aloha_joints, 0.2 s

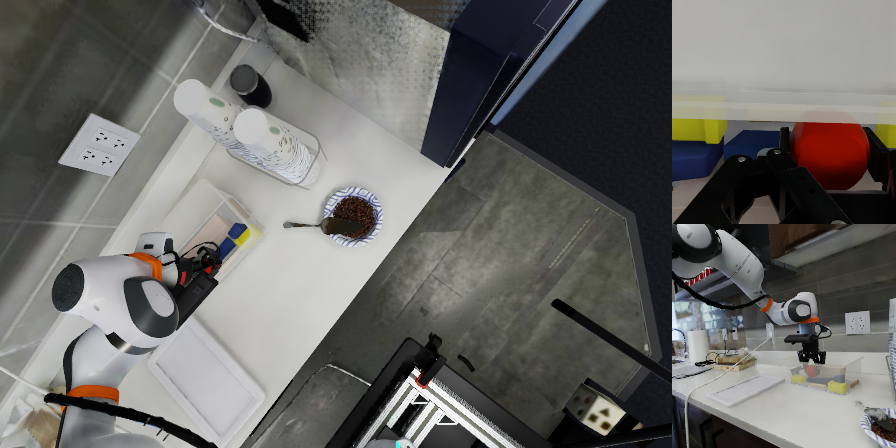R joints -10 31 -4 -96 3 128 -7, 656 -157 66, -2 1 -100, 15 99 1, 55. Camera 316 -489 758, 19 6 -98, -80 -57 -19
[-0.172, 0.543, -0.077, -1.679, 0.045, 2.226, -0.127, 0.62]

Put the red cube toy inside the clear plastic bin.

[-0.165, 0.554, -0.086, -1.689, 0.040, 2.272, -0.099, 0.23]
